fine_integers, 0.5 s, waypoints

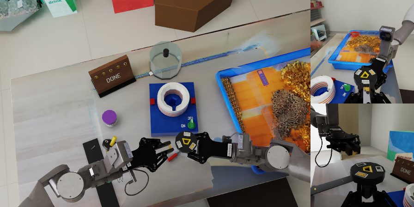R 313 -111 163, 44 90 1, 90 -44 0, 20. L 307 -58 232, 8 -98 -19, -100 -8 0, 12. Camera 160 26 985, 34 -11 -93, -31 -95 0
31258,-11072,16339,-15268,-9549,-15443,1991,30689,-5784,23190,14073,-13088,11672,1213

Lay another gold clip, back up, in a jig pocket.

31266,-11074,16341,-15264,-9554,-15444,0,30777,-7410,23041,14013,-13127,11674,442
